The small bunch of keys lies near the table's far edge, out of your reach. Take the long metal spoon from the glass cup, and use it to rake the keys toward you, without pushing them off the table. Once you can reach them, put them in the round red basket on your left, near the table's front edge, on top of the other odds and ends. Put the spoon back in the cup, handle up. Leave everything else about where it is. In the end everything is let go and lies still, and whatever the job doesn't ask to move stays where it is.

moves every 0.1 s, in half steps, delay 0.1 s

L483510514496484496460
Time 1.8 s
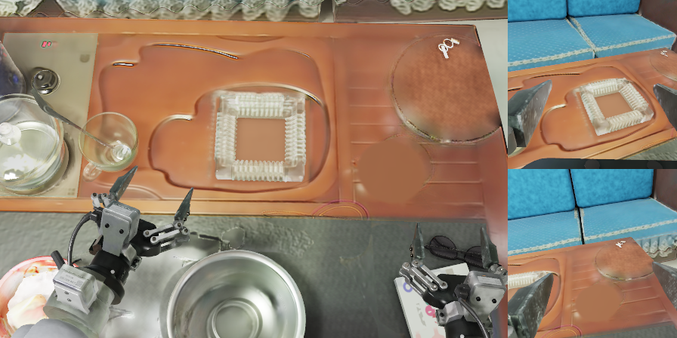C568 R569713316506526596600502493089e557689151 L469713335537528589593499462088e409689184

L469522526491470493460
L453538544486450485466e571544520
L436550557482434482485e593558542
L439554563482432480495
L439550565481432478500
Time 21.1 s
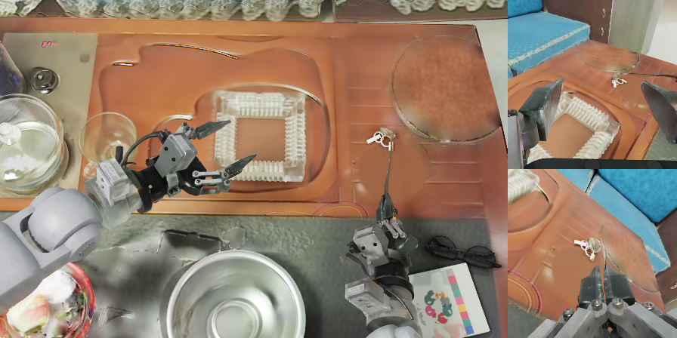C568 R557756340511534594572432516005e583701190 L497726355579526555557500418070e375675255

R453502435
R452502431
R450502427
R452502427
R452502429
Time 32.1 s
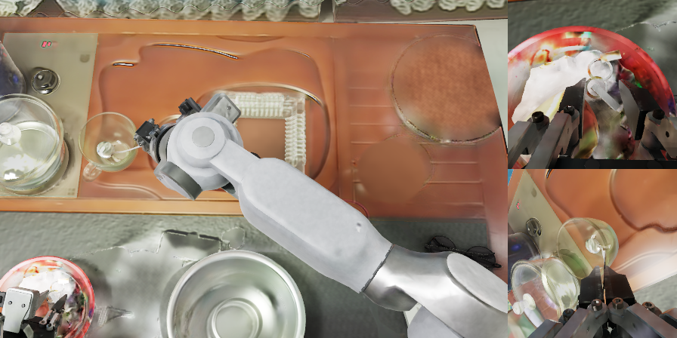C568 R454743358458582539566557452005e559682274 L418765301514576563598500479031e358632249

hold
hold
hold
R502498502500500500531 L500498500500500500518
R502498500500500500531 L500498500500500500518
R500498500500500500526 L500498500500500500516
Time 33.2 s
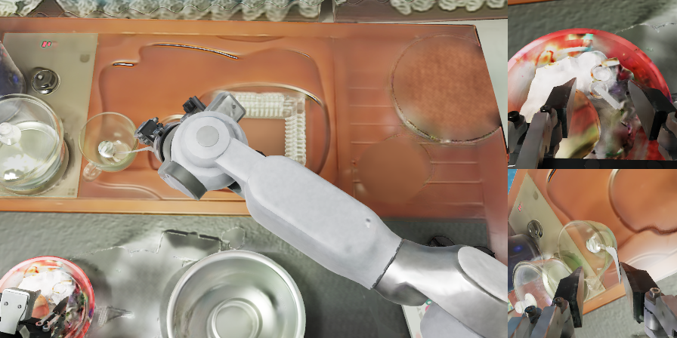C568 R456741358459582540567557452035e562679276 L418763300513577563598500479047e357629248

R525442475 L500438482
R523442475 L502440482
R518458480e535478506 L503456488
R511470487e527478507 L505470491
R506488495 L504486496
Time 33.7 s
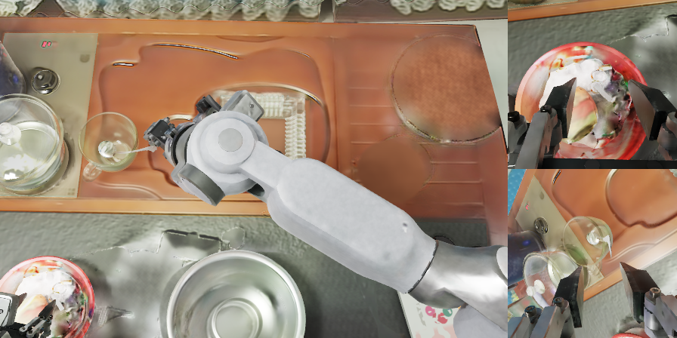C568 R462728352459582540566557451035e571676276 L417749296513577563598500479047e357615246

R502498496 L502494498
R500502496
R500502496
R500502496
R500502496
hold
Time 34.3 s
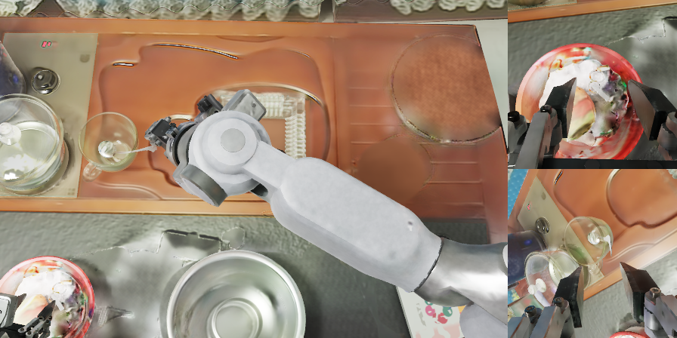C568 R462727351459582540566557452035e572675276 L417748296514577563598500479047e357613245

hold
hold
hold
hold
hold
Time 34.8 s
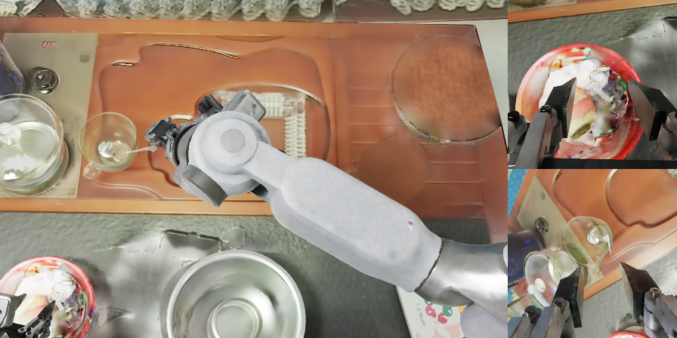C568 R462728351459582540566557452035e572675276 L417748296514577563598500479047e357613245

hold
hold
hold
hold
hold
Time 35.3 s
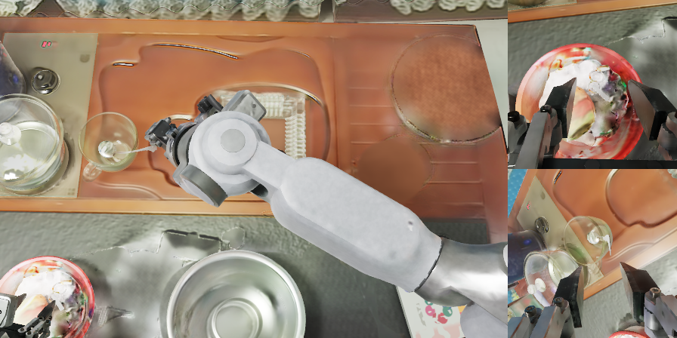C568 R462728351459582540566557452035e572675276 L417748296514577563598500479047e357613245

hold
hold
hold
hold
hold
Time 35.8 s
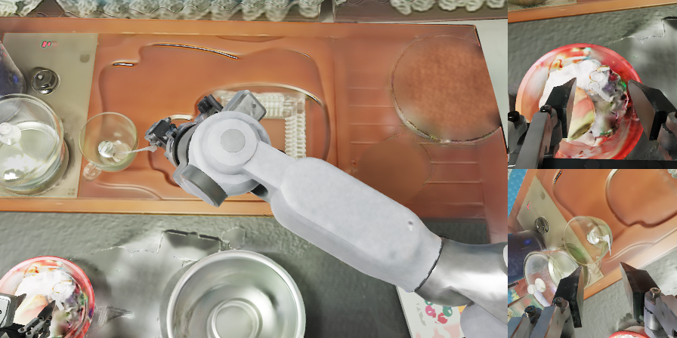C568 R462728351459582540566557452035e572675276 L417748296514577563598500479047e357613245

done
